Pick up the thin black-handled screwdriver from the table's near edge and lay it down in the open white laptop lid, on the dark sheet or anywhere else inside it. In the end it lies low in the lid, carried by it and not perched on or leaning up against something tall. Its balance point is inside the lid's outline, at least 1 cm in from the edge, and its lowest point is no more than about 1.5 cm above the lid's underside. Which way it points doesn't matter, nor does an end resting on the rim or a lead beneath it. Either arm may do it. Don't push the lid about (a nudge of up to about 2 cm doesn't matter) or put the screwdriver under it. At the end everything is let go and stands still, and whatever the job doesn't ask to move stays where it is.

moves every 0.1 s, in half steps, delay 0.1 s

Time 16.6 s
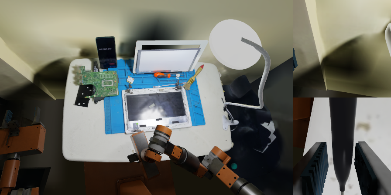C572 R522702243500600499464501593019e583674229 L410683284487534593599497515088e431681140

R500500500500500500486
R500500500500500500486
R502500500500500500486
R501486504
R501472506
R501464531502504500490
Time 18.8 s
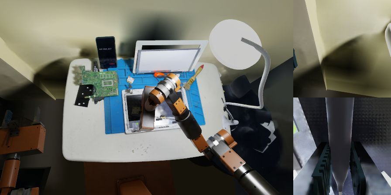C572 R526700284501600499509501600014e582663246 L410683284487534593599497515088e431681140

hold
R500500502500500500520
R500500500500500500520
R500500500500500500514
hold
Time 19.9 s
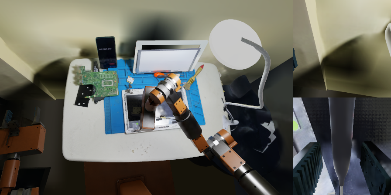C572 R527697284502600499509501600033e581663247 L410683284487534593599497515088e431681140

R501436478
R502448472
R503464470
R500484484
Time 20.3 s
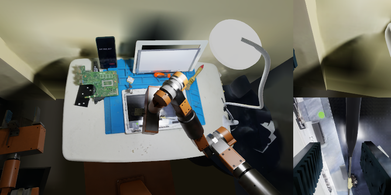C572 R527687279501600499509500600034e579661249 L410683284487534593599497515088e431681140

hold
hold
hold
hold
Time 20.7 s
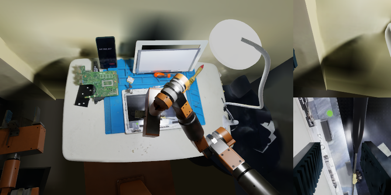C572 R527685277501600500509500600034e579661248 L410683284487534593599497515088e431681140

hold
hold
hold
hold
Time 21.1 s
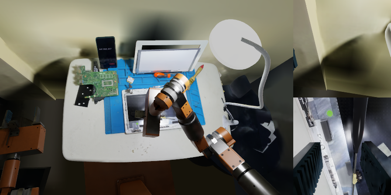C572 R527685277501600500509500600034e579661248 L410683284487534593599497515088e431681140

hold
hold
hold
hold
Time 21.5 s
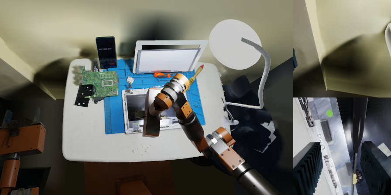C572 R527685277501600500509500600034e579661248 L410683284487534593599497515088e431681140

hold
hold
hold
hold
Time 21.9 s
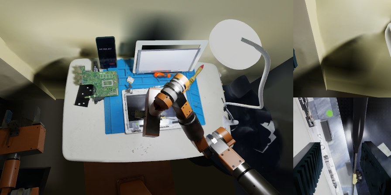C572 R527685277501600500509500600034e579661248 L410683284487534593599497515088e431681140

done
